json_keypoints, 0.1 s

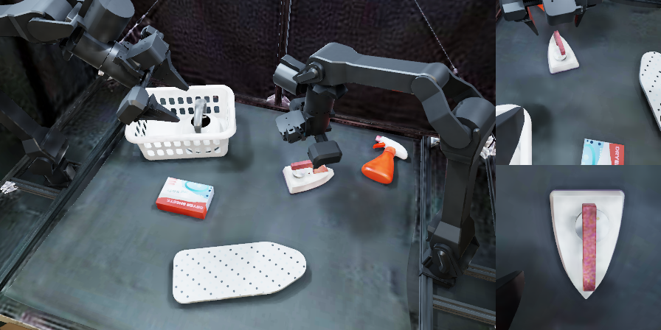R 169 -143 114, 0 0 -100, 89 46 0, 86. L 63 116 295, 14 -74 -66, -98 -19 0, 86. Camera -405 -153 745, 61 17 -78, 27 -96 0
{"right": {"points": [168.8, -143.1, 233.9, 121.8, -167.2, 113.8, 216.0, -118.6, 114.0]}, "left": {"points": [45.7, 204.9, 373.5, 10.6, 106.1, 294.8, 114.6, 125.8, 294.8]}}

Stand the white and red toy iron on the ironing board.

{"right": {"points": [168.0, -143.6, 221.9, 140.9, -157.4, 101.9, 195.2, -129.4, 101.9]}, "left": {"points": [45.7, 205.1, 373.4, 10.6, 106.1, 294.8, 114.6, 125.7, 294.9]}}
